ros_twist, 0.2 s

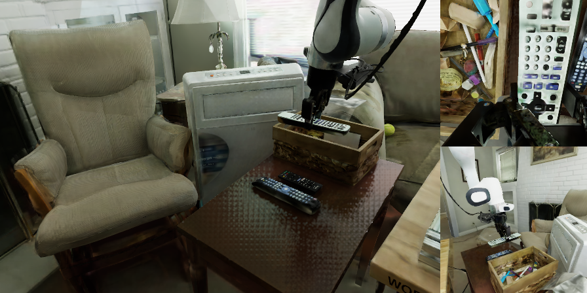R 428 -38 193, 13 -4 -99, -11 99 -5, 49. Camera 38 683 541, 65 -60 -46, -70 -72 -6

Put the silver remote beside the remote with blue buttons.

twist: {linear: {x: -0.024, y: 0.276, z: -0.020}, angular: {x: -0.04, y: 0.04, z: -0.12}}
gripper: {position: 0.009}
